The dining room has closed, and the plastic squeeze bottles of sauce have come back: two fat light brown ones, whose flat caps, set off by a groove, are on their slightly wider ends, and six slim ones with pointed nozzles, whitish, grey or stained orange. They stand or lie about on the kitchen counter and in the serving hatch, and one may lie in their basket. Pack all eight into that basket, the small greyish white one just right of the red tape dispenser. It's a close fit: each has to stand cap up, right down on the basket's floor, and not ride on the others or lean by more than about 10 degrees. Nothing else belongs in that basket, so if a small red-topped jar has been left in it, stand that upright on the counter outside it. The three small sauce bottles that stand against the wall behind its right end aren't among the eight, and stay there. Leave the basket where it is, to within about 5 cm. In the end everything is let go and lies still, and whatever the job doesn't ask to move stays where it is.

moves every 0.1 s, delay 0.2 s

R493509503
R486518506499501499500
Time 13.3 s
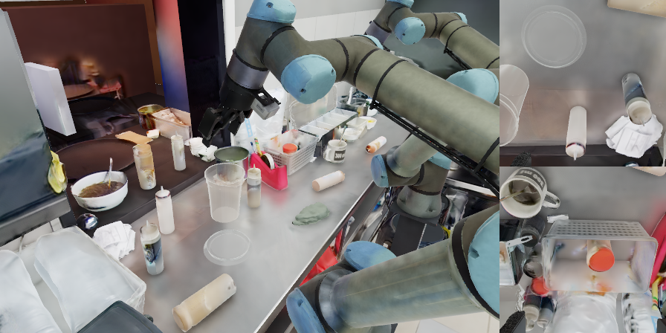C529 R592574569461587529438498422088 L480575423463588529440501420088

R473536512498504498500
R465547515497506497500
R458557518495507495500
R457558518495508494500
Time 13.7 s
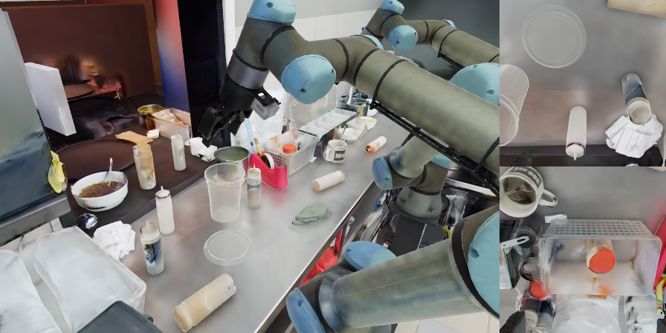C529 R586583572463588529436498423088 L480575423463588529440501420088

R456559519494510494500
R456559519495510494500
R456559519495510494500
R456558519496509494500
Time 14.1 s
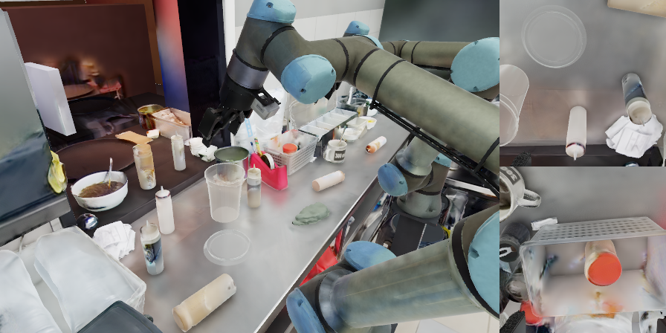C529 R568607580474593526426498432088 L480575423463588529440501420088

R458556519497508496500
R459553518498506497500
R469540514499503498500
R477529510
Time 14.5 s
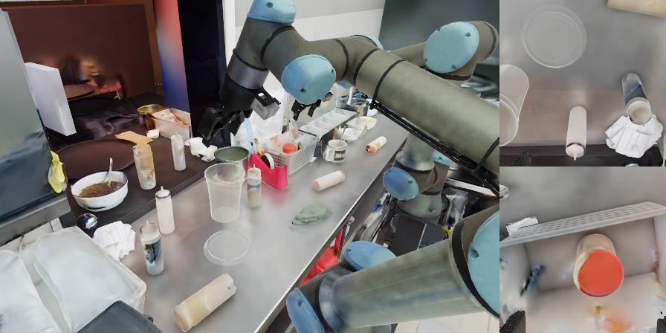C529 R554625586481595524420500440088 L480575423463588529440501420088

R489513506
R495506502
hold
hold
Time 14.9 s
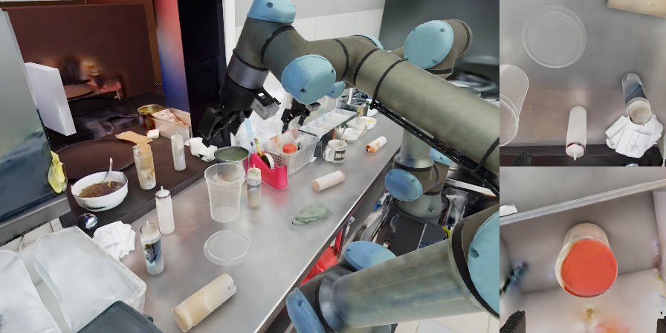C529 R547635590483596523419500441088 L480575423463588529440501420088

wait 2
R498512504500500500492
R496525508500500500492
R496538508500500500491
R497541506
R499536503
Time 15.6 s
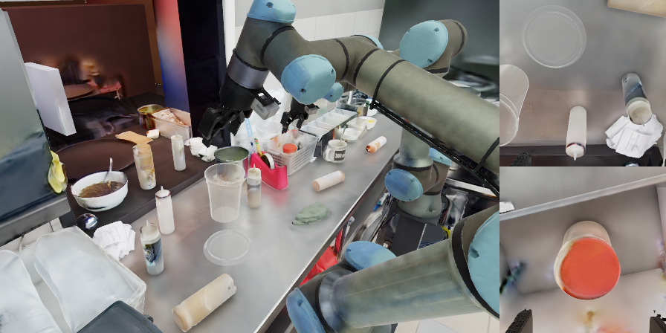C529 R546642592483596524419500441079 L480575423463588529440501420088

R500529502
R500523501
R500523500
R500523500
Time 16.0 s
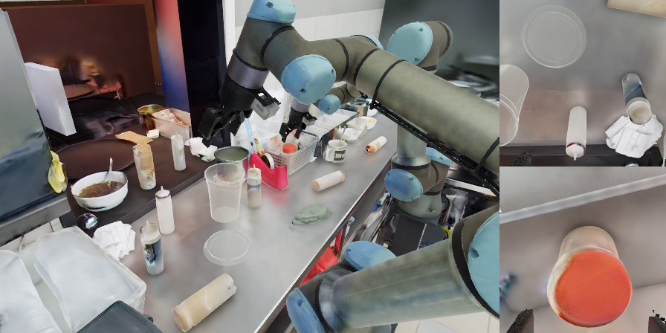C529 R546652592483596524419500441079 L480575423463588529440501420088

R500524500
R500523500
R500522500
R500514500
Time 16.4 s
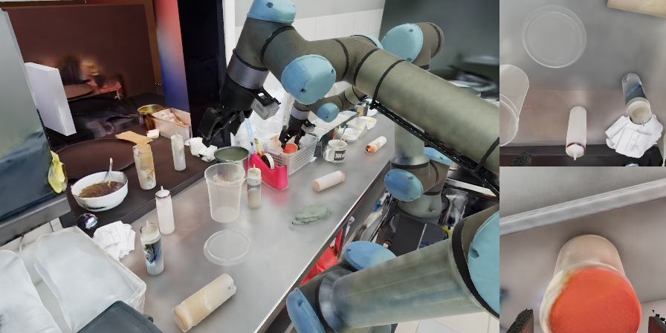C529 R545661593483596524419500441079 L480575423463588529440501420088

R500507500
hold
hold
R500501500500500500460
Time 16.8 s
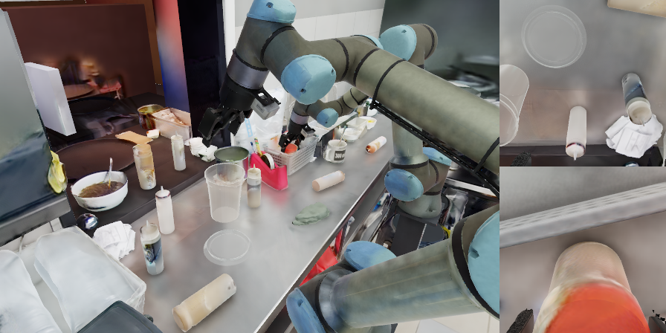C529 R545665593483596524419500441079 L480575423463588529440501420088

R500501500500500500460
R501501500500500500460
R501500500500500500460
R501500500500500500460
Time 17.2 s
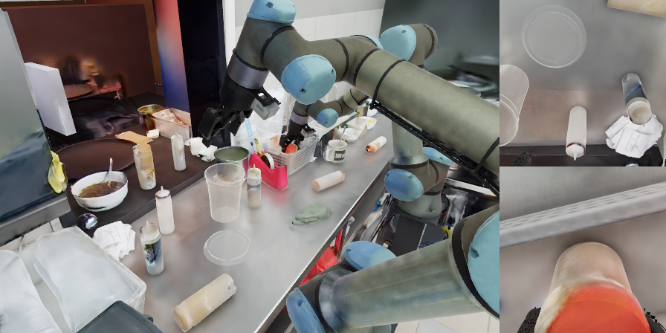C529 R545665593483596524419500441068 L480575423463588529440501420088

R501500499500500500460
R501487499
R500475499
R500449500
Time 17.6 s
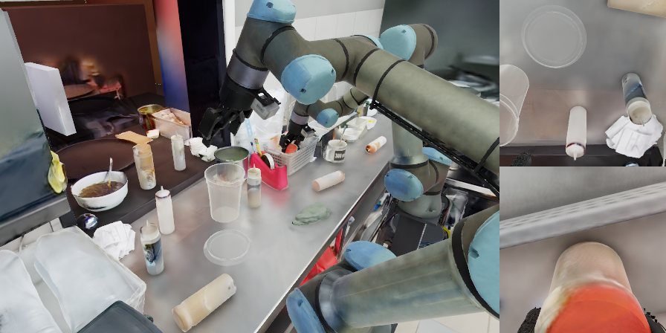C529 R546665592483596524419500441068 L480575423463588529440501420088

R501435500
R510425490500502500490
R518428481500504500490
R530434468500506500490
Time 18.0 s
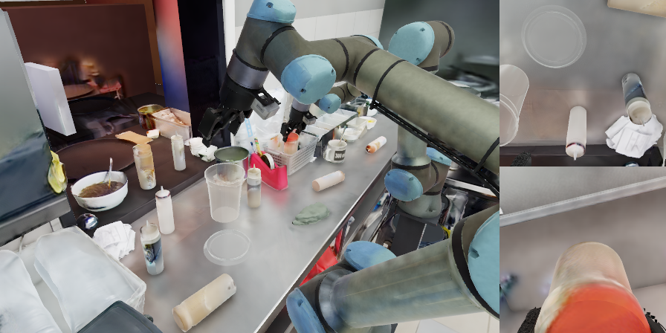C529 R546647592483596524419500441068 L480575423463588529440501420088

R535440462500507500490
R542449455500509500490
R545454453500510500490
R548459451500511500490
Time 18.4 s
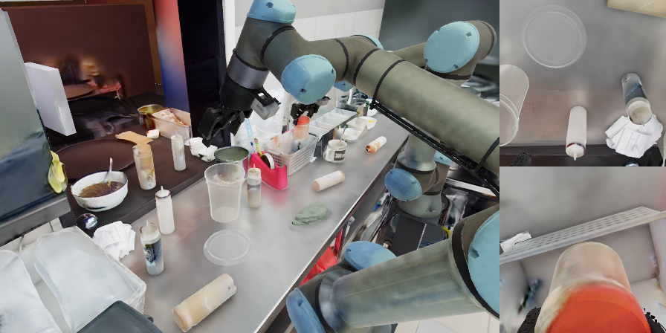C529 R557624580485596524415500447068 L480575423463588529440501420088

R550461451500512500490
R558473459500516500490
R565483467500518500490
R570507488500519500490
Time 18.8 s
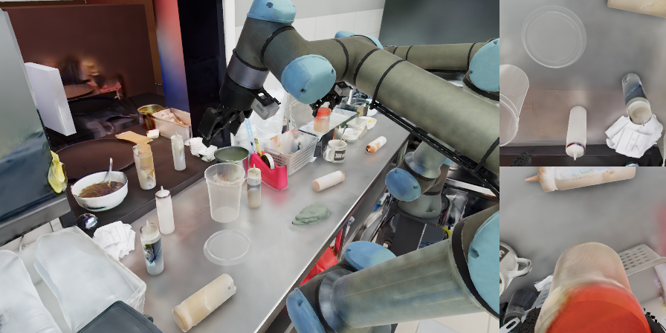C529 R575609562489596526408500461068 L480575423463588529440501420088

R568523503500518500490
R562541521501515500490
R554545529501513500490
R550550534501510500490
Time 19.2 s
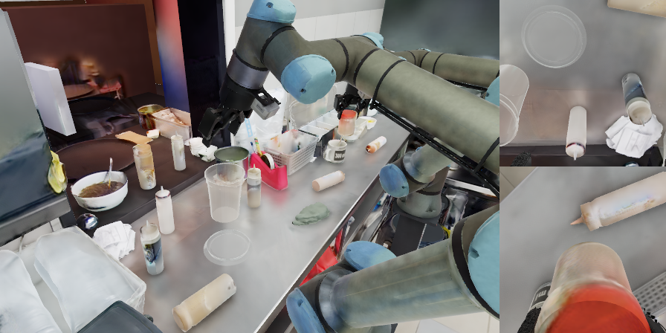C529 R602615559496596528401500485068 L480575423463588529440501420088

R549550535501509500490
R548549533501506500490
R546547532501505500490
R535536524
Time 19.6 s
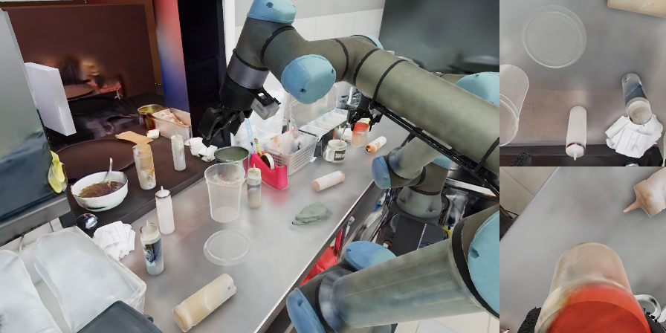C529 R618631570499596529400500496068 L480575423463588529440501420088

R525527518
R511512509
R505505504
hold
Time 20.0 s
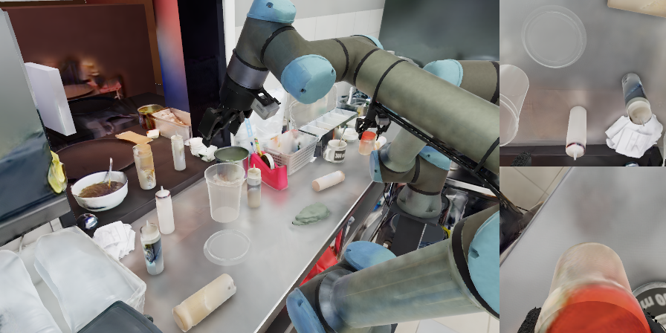C529 R631644579500596530400500499068 L480575423463588529440501420088

hold
R500510501
R500520501
R500532500
R500535500
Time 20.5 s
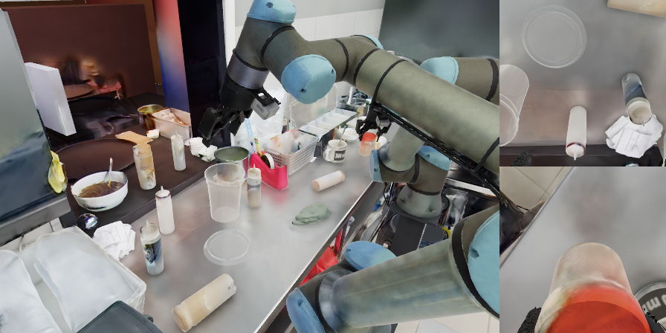C529 R631648579500595530400500499068 L480575423463588529440501420088

R500536500
R500534501
R500526500
R500520500
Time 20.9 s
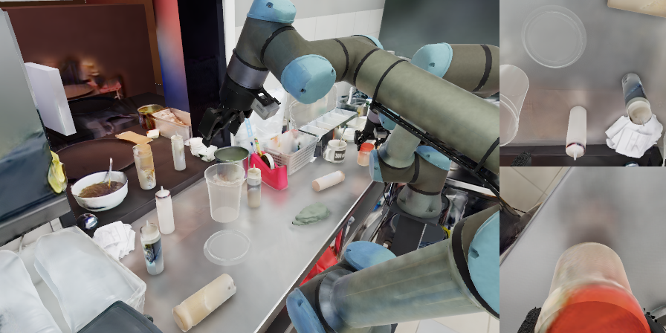C529 R631659579500595530400500499068 L480575423463588529440501420088

R500510500
R500504500
hold
hold
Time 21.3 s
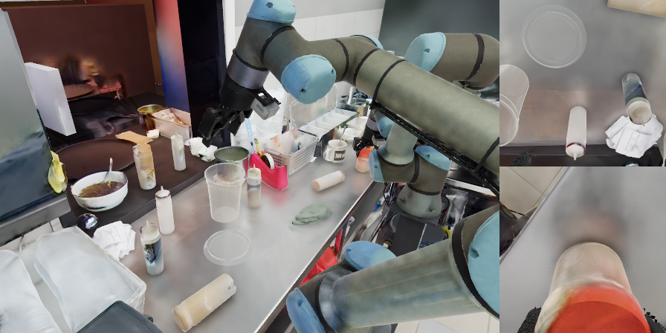C529 R631665579500596530400500499068 L480575423463588529440501420088

hold
hold
R500500500500500500514
R500501500500500500512
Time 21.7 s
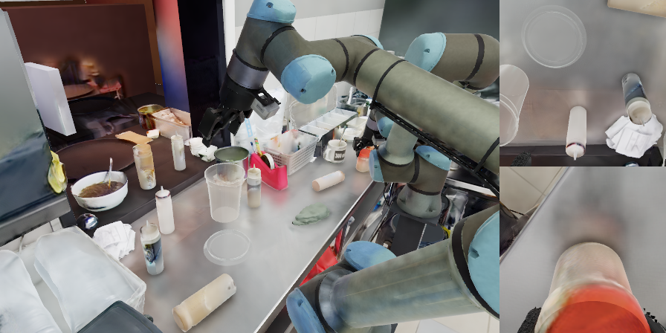C529 R631665579500595530400500499068 L480575423463588529440501420088

R500501500500500500512
R500500500500500500508
R500489500
R500479500
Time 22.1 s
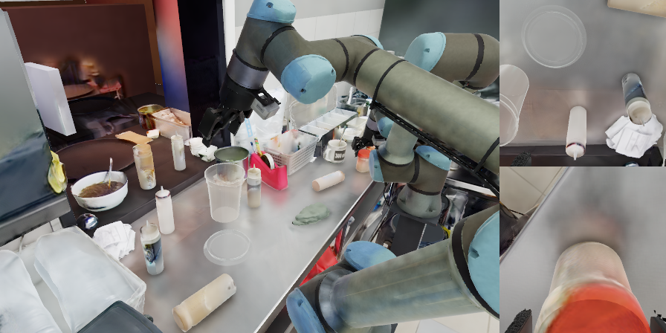C529 R631665579500595530400500499080 L480575423463588529440501420088

R500464500
R499458499
R495464497496507505500
R492475494491513510500
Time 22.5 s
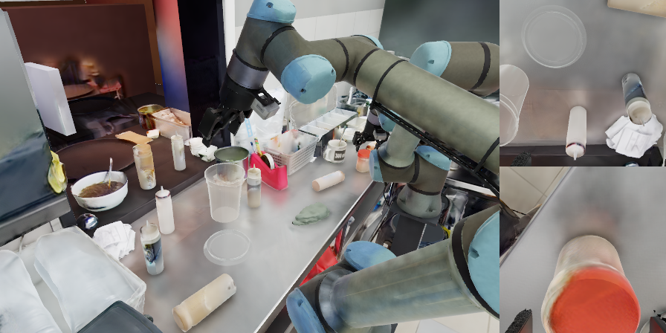C529 R631657579500596529400500499080 L480575423463588529440501420088

R490487492488518514500
R490490491487519514500
R487494490484522514500
R485495488481524514500
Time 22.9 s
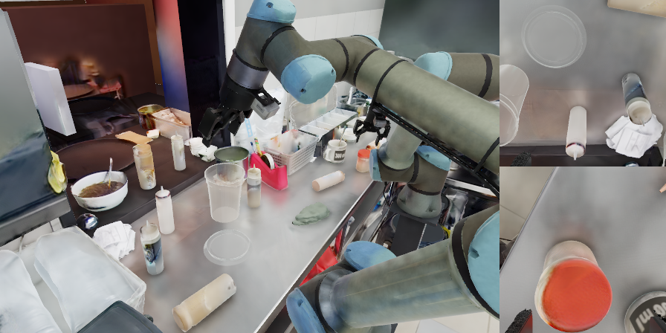C529 R628648576492598519402489516080 L480575423463588529440501420088

R482499485478526514506
R480501483476527513506
R476504479474528511507
R473506477473527509500
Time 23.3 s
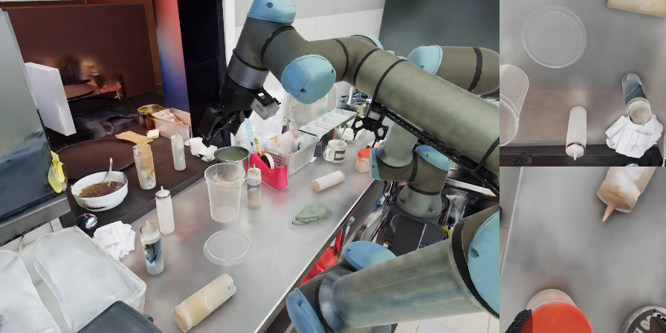C529 R622647571477597500415480549083 L480575423463588529440501420088

R469510474474525507500
R467511473475522506500
R471510476484513503500
R477509480493505501500
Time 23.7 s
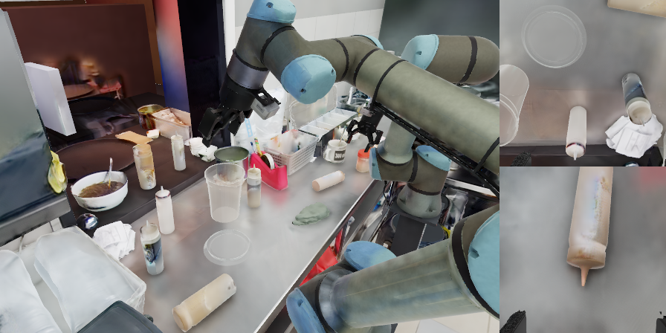C529 R612650562462590478439493579087 L480575423463588529440501420088

R488505489
R495502496
hold
hold
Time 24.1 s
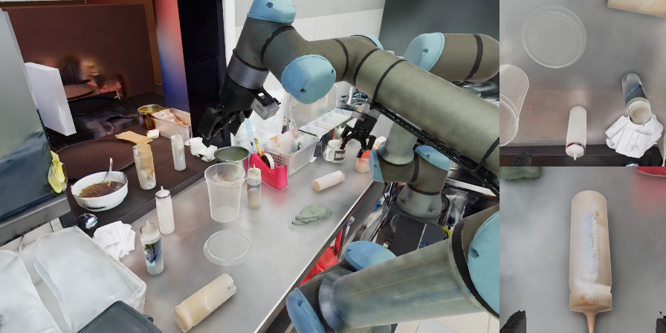C529 R605652556459587473445500583087 L480575423463588529440501420088

hold
R493510497
R487520494
R481535490500498499493
R480542489501498499493
R480546487500498499489
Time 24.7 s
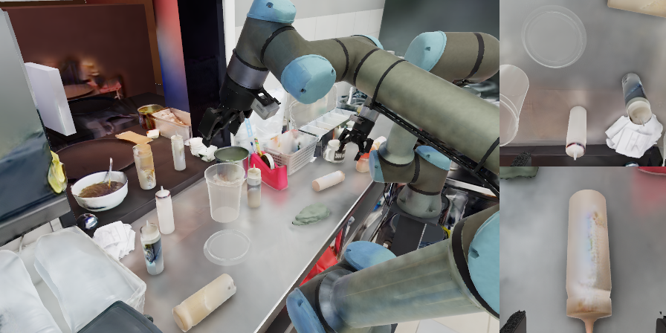C529 R602657555459587473445500583087 L480575423463588529440501420088

R482544488500499500495
R487535491500500500495
R491526493
R496512496
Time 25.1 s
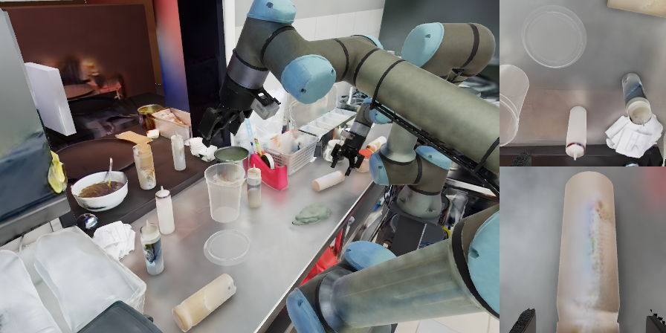C529 R595673551460587472443500582076 L480575423463588529440501420088

R499505498
hold
hold
hold
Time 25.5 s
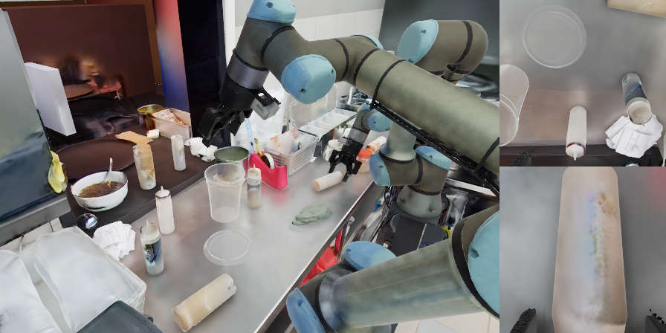C529 R593677550460587473443500583075 L480575423463588529440501420088

hold
R500500499499500500460
R500500500500500500460
R500500500500500500460
R500500501500500500460
R500500500500500500460
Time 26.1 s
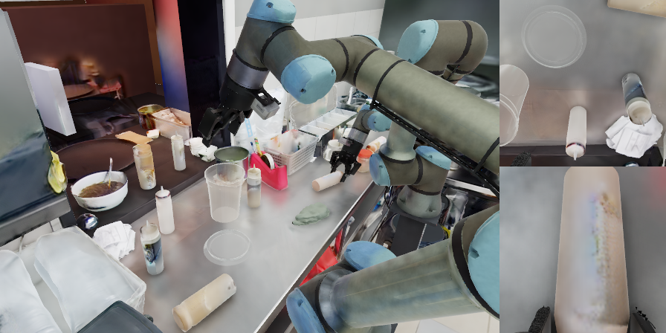C529 R593677550460587473443500583048 L480575423463588529440501420088

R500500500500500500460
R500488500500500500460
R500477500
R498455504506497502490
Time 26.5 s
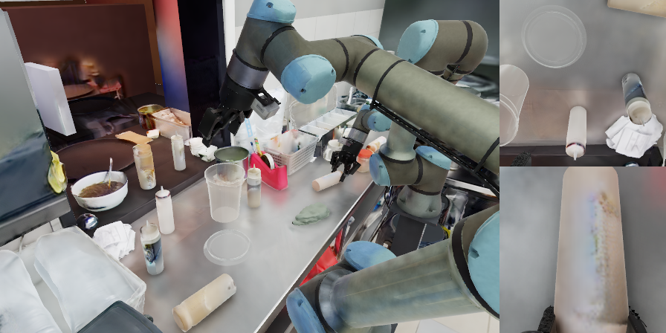C529 R593677549460587472443500582048 L480575423463588529440501420088

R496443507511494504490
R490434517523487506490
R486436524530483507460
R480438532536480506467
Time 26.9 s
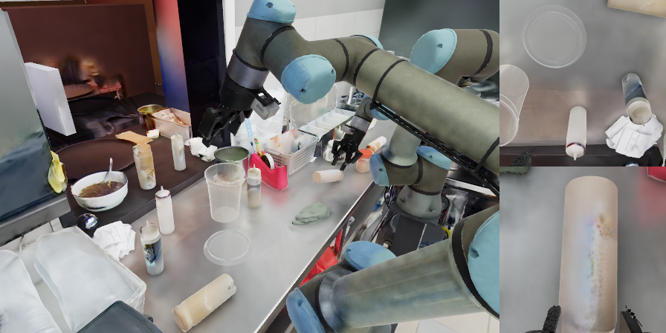C529 R592661551459588479439491579038 L480575423463588529440501420088

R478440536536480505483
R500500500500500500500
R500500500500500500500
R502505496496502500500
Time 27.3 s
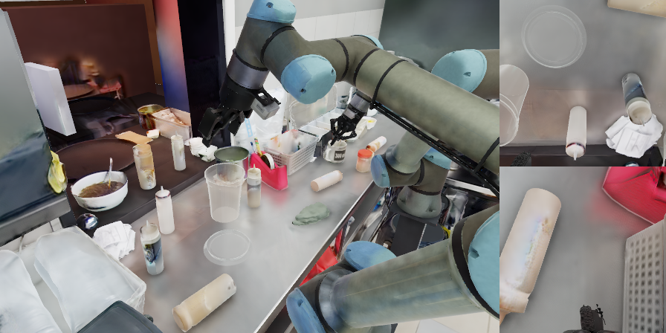C529 R586640562455589505425459552000 L480575423463588529440501420088

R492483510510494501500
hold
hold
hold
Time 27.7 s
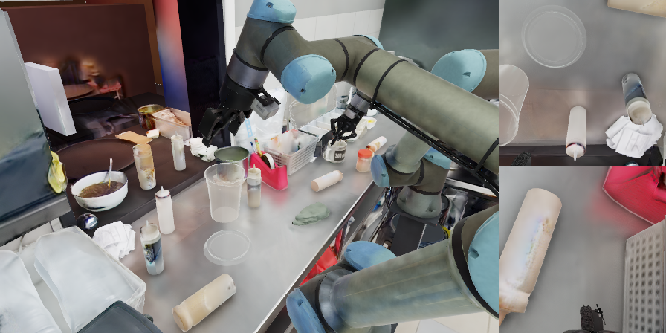C529 R586641561455589503426461555000 L480575423463588529440501420088

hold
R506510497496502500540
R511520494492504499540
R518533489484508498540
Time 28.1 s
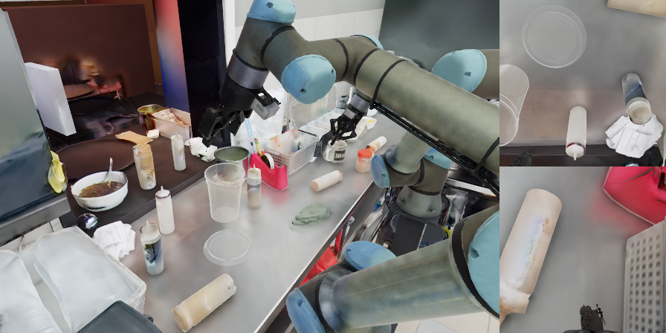C529 R587641561455589503426461555001 L480575423463588529440501420088

R519538487480510497540
R518542486476512495540
R515542485475512494535
R508543485478510494522
